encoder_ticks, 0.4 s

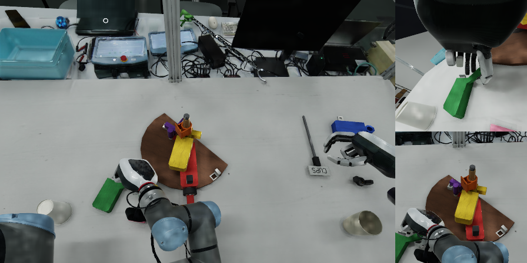R joints 40 -116 127 -193 -66 -37, 460 -506 226, 16 97 -19, 95 -21 -24, 38, tips -29 109 192, -30 162 193, -52 159 185, -19 106 114, -62 116 85. L joints -13 -159 -47 101 43 56, 443 164 36, 1 0 -100, -94 -34 -1, 33, tips -66 -104 177, -64 -157 180, -84 -159 173, -37 -102 119, -79 -117 77. Camera 186 -29 844, 50 -7 -86, -6 -100 5
2503,728,3492,-146,1298,1627,38,-29,109,192,-30,162,193,-52,159,185,-19,106,114,-62,116,85,1905,240,1509,3196,2534,2681,33,-66,-104,177,-64,-157,180,-84,-159,173,-37,-102,119,-79,-117,77

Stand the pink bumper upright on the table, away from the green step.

2503,728,3492,-146,1298,1627,40,-29,109,192,-30,161,192,-52,159,185,-18,106,114,-62,116,85,1897,261,1397,3279,2537,2692,41,-66,-104,177,-64,-157,180,-84,-159,173,-37,-102,119,-79,-117,77
